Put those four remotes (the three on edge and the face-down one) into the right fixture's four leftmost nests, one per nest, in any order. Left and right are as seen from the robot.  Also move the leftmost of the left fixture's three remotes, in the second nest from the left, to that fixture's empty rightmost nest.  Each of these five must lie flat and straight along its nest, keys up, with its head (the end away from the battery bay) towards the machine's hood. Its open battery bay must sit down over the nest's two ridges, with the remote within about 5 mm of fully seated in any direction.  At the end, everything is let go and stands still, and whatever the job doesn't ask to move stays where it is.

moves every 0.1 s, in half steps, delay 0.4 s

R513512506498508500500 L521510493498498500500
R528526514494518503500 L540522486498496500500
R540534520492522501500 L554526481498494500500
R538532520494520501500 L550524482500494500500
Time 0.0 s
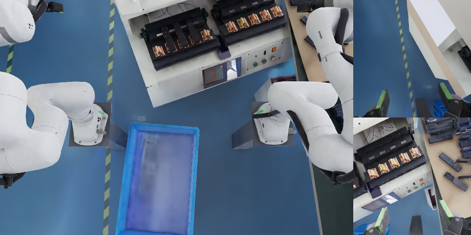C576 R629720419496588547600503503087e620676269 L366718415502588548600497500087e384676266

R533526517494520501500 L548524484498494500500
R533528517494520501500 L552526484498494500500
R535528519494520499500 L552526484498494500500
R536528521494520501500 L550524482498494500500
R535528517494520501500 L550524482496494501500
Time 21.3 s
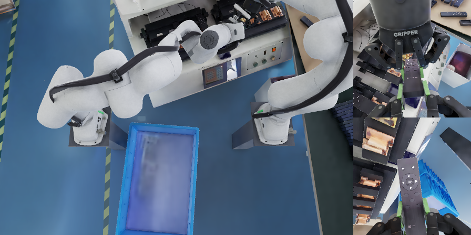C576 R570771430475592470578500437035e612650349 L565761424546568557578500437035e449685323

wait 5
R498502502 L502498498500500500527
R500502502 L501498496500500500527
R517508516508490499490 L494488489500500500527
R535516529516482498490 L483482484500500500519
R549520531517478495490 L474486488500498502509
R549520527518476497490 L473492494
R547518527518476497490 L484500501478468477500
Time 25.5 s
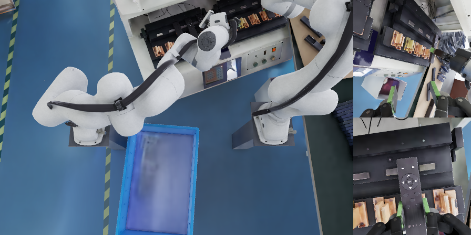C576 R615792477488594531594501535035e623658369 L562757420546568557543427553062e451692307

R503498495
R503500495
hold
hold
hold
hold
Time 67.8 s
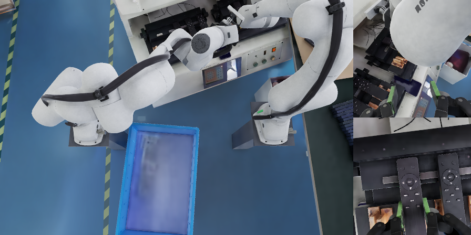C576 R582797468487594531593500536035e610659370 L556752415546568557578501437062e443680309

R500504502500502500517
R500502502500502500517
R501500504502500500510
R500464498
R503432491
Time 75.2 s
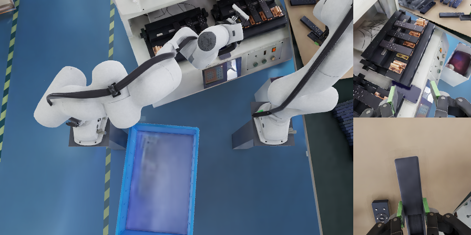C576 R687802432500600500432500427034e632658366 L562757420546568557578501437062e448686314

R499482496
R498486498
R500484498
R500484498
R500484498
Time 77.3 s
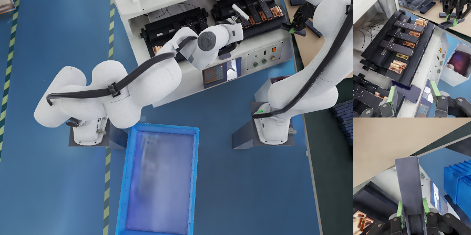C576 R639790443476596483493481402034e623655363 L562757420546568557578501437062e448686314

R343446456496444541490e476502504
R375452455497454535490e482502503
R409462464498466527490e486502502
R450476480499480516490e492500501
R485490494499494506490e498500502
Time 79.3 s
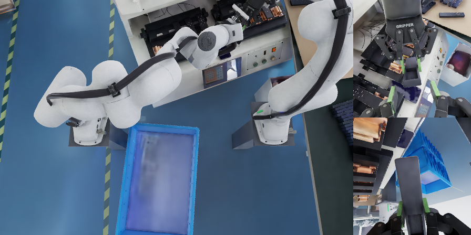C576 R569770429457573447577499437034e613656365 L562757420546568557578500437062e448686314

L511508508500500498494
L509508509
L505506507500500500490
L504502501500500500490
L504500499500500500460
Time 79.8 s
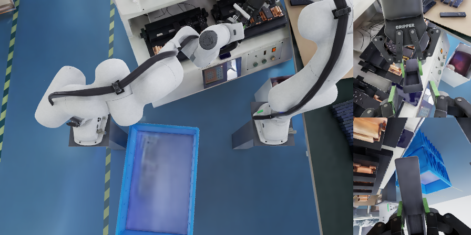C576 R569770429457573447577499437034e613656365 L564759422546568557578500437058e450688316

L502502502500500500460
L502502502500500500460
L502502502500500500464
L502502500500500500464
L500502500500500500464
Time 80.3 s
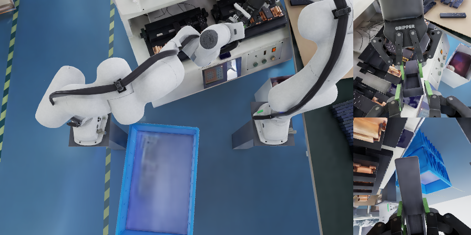C576 R569770429457573447577499437034e613656365 L565760423546568557578500437039e451689318

hold
R498500500500500500523
R498500500500500500523
R498500500506500497523 L500500500510514513490
R502504502509498493517 L502498500518526522490
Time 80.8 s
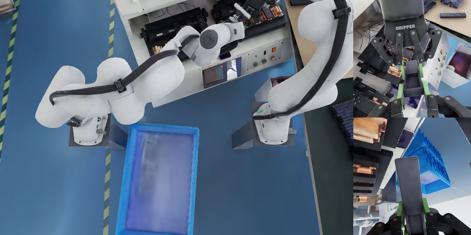C576 R569770429457573447577499436034e613656365 L565760424546568557577500437035e451689318

R506506499511500490509 L500496502531546540490
R504506499509500491500 L498496502543566554490
R506506499509500493500 L498494500546570558490
R506506499509500493500 L496496499546570558490
R506506499511500492500 L496498499548570557490
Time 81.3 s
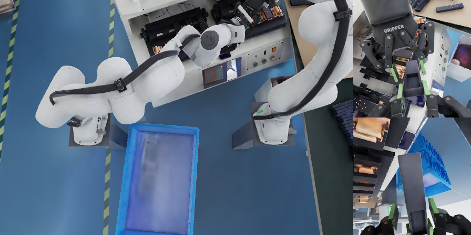C576 R569770430459576450577500437057e613655363 L565761423546568557566517427035e450688319

R506506501511498490500 L498498498545572556490
R504506501509500491500 L496496501546570558490
R504506501509500493500 L498494498546570558490
R506508501509500493500 L499496496546570558490
R506504499509500493500 L499500496546570558490
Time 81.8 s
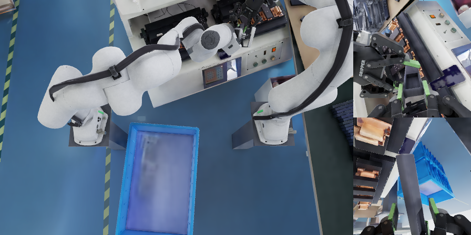C576 R569770429465583457577500437058e612653357 L565761424546568557480571432035e448683326

R504504499509500493500 L496496501548570557490
R506506501511500492500 L497496496546570558490
R506506501511498490500 L499496496546570558490
R504506499509500491500 L498494500546570560490
R504504501507500493500 L500496500535552543490
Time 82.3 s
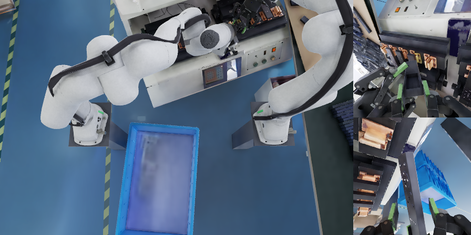C576 R568771429469588463577500436058e612651353 L565761424546568557420560493035e445680333

R506504501506500497500 L499498496523534529490e496496501
R506504501 L499498494515522518490e501500492
R504504501 L499498494507512509490
R504504501500500498460 L500496498503506504490
R505502503500500498460 L498498500
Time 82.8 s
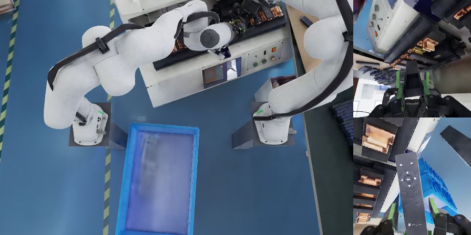C576 R569771429475592469577500437058e612650349 L565760424546568557418508556035e442677339

R503502504500498500460
R500500502500500500460 L499496494
R502502500500500500463 L499496496
R502502500500500500464 L499496496
R502502502500500500464 L499496496
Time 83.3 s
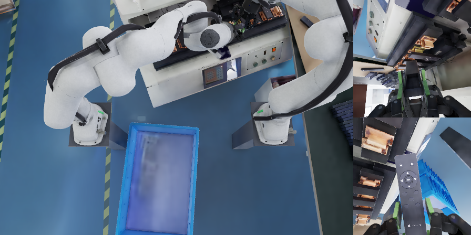C576 R569771429475592470577500437041e613650349 L565761424546568557422500563035e442677339

R502502502500500500464 L499496496
L500496498
R503502504
R505502503 Le503502491
R505502503 Le503502491
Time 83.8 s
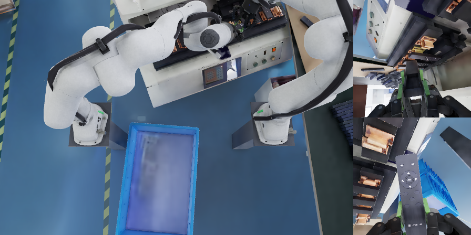C576 R569771429475592469577500437035e613650349 L565761424546568557422500563035e442677339

R505504503
R505506505
R505506505
R505506505
R505506505 L502500500500500500527
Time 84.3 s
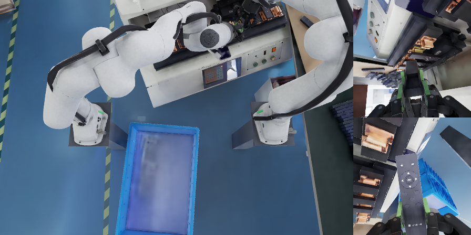C576 R569771429475592469577500437035e613650349 L564760424546569557422500563035e442677338

R505506505 L500500500500500500527
R504516514512486496490 L495490493500500500527
R501520516520474497490 L482486489500498502519
R497522519524472496490 L470476478500498500513
R502522516522472497490 L461472472
R505522519522470497490 L455476471500498502508
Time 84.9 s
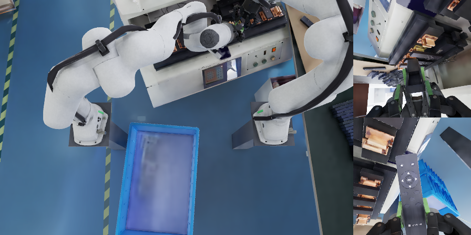C576 R570772430476592470579501438035e612650349 L565759423547568556423500564048e441676337

R501520518524470496490 L455478473500498502505
R499522520524472496490 L455478473500498502509
R501522520523472494490 L455478471498500500506
R500522524522470497490 L453476471498498500510
R496522527522470497490 L453478473500498500506e458470476
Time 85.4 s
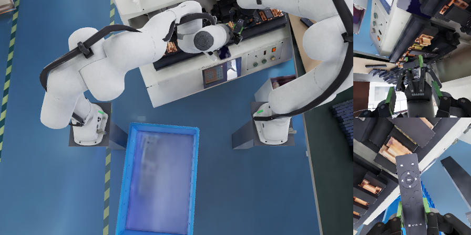C576 R570778435485598484592508462035e611650349 L558752417546568557423500563069e434669332

R496524529522472497490 L457478470500498502509e456472477
R497522531524472496490 L457478468500498502505
R495522533524472496490 L472488486
R493522535522472497490 L486496500
R493522535520474497490 L499508506
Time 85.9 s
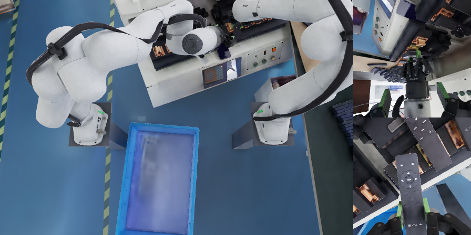C576 R570784442490600502599510491035e610651351 L548744408547568557423500563082e423660327

R495516531518478497490 L501506504
R498512525514482498490 L499504504
R498506512508490499490 L499504504
R498504511506492499490
R498504512508490499490
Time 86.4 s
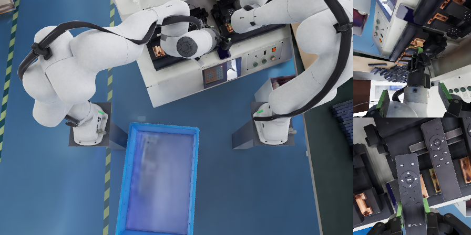C576 R568790452491597520598505520035e608653357 L544741405546568557422500563087e418657326

R498506514508490499490
R498508512508492499490
R498506514508492499490
R498506514508490499490
R499504508504494499490
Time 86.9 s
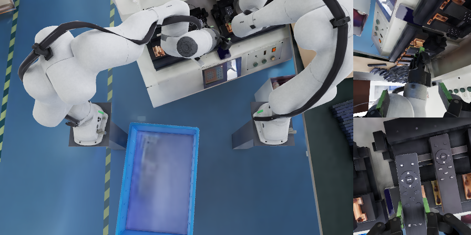C576 R568792455490596526596502529035e607654360 L543742406546568557422500563087e418657326

hold
R498496500
hold
hold
hold
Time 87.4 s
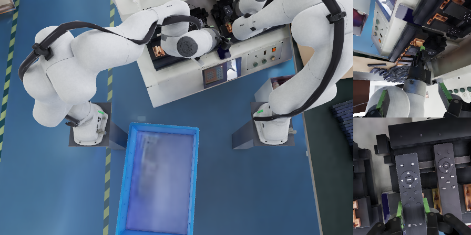C576 R568794457489595530594500535035e607656363 L543742406546568557422500563087e418657326

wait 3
R497504509
R494508515
R493512521
R493514521
R496512513
R497514505
R500516500
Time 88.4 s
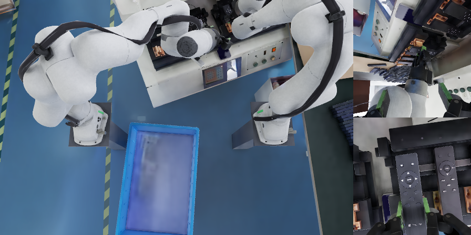C576 R567794459489595530594500535035e606656364 L543742406546568557422500563087e418657326

R500516502
R500514502
R498510502
R498506502
R501506504
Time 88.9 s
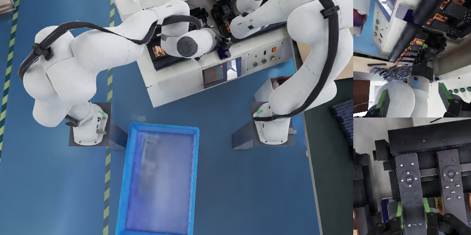C576 R566797461489595529594500535035e605658368 L543742406546568557422500563087e418657326

R501504504500500500517
R501504504500500500517
R501502504500500500517
R500500502500500500510
R501458496502498500506
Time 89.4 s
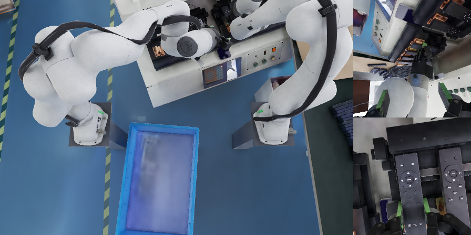C576 R566799461489595529594500535035e605659369 L543742406546568557422500563087e418657326

R504420489
R510414474498500500512
R512440464498500500508
R511464468498500500515
R511462470500500500508
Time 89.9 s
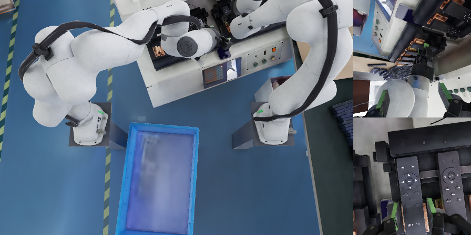C576 R566791461489594531594500535056e606657365 L543742406546568557422500563087e418657326

R509454470500500500514
R509456468500500500507
R511460468498500500514
R511458470498500500508
R505476481498500500506
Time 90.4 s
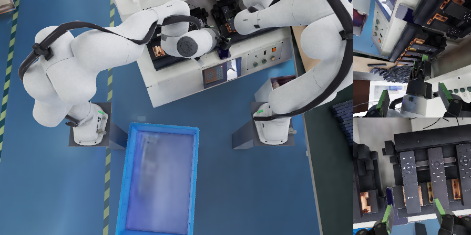C576 R569779455489595530594500535072e611651349 L543742406546568557422500563087e418657326

R501494492
R500506500
hold
hold
hold
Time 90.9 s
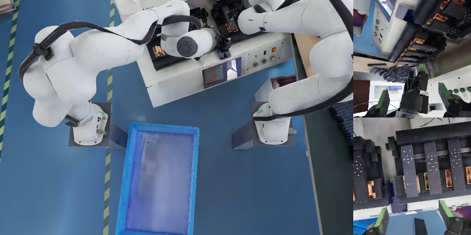C576 R571770448489595530594500535087e614648337 L543742406546568557422500563087e418657326

hold
hold
hold
hold
hold
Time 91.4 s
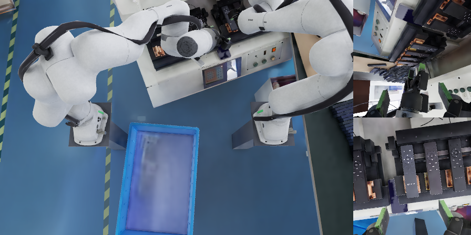C576 R571770449489595530594500535087e614648337 L543742406546568557422500563087e418657326

hold
hold
hold
hold
hold
